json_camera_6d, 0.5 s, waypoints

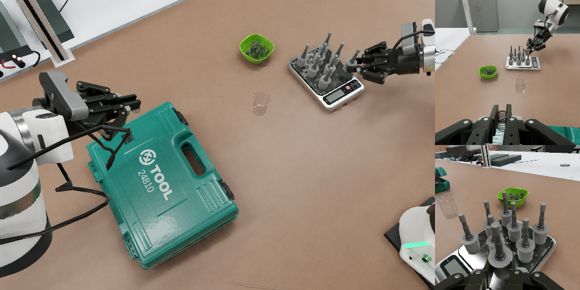R 385 -228 939, -86 -2 51, 28 -86 43, 26. L -167 -83 638, 72 -27 64, 58 74 -34, 14. Camera 810, 1 -43 -90
{"right": {"position": [0.385, -0.228, 0.939], "rotation": [-0.432, -0.512, -0.742, 0.277, -0.859, 0.431], "gripper": 0.026}, "left": {"position": [-0.167, -0.083, 0.638], "rotation": [0.379, -0.618, -0.688, 0.581, 0.738, -0.343], "gripper": 0.014}}

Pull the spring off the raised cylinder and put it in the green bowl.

{"right": {"position": [0.383, -0.218, 0.959], "rotation": [-0.433, -0.509, -0.744, 0.272, -0.861, 0.430], "gripper": 0.041}, "left": {"position": [-0.107, -0.096, 0.656], "rotation": [0.378, -0.615, -0.692, 0.587, 0.737, -0.335], "gripper": 0.000}}
